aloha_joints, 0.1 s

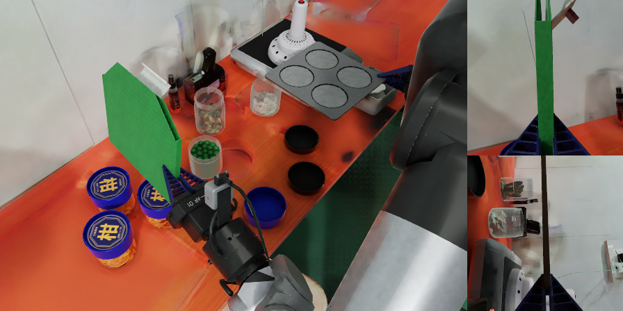R joints 9 -67 67 -76 134 85 -2, 201 -324 146, 82 57 1, -1 -1 100, 5. L joints -5 57 -57 -98 -107 65 -48, 397 250 214, 94 -23 26, -19 -96 -19, 12. Camera 42 528 772, 38 -51 -77, -80 -59 0
[-0.087, 1.001, -0.986, -1.706, -1.868, 1.142, -0.843, 0.11, 0.157, -1.177, 1.176, -1.322, 2.333, 1.486, -0.041, 0.05]

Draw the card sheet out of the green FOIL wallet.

[-0.068, 0.988, -0.996, -1.733, -1.805, 1.187, -1.099, 0.00, 0.162, -1.163, 1.183, -1.269, 2.338, 1.512, -0.027, 0.00]
